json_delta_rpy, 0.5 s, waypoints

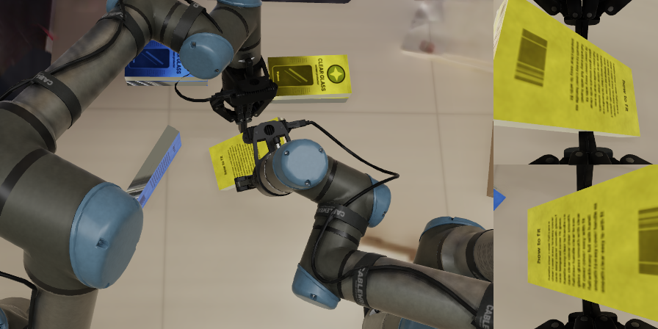R 297 -97 99, 19 12 -98, 25 -96 -7, 0. L 409 -64 99, -48 -6 -87, -26 96 8, 0. Camera 1 -1 1236, 28 -6 -96, -1 -100 6

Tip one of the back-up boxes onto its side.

{"right": {"position": {"x": 14.6, "y": -20.5, "z": 16.4}, "rotation": {"roll": -21.5, "pitch": -6.2, "yaw": 8.1}}, "left": {"position": {"x": 6.6, "y": -11.9, "z": 14.8}, "rotation": {"roll": -22.1, "pitch": -5.7, "yaw": 7.9}}}
